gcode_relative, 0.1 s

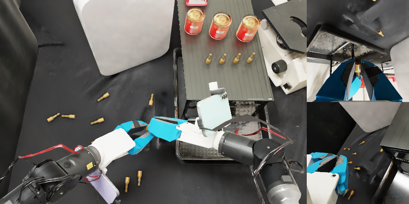R 292 -33 181, 44 77 -47, 42 -64 -65, 6. L 279 -11 157, 54 -55 -64, 74 67 6, 11. Camera 47 -20 886, 40 -1 -92, 1 -100 2

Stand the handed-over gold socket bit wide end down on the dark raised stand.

T1 G91 G1 X0.0 Y0.0 Z0.0 A0.0 B0.0 C0.0 S0.0
T2 G91 G1 X0.0 Y0.0 Z0.0 A0.0 B0.0 C0.0 S25.9
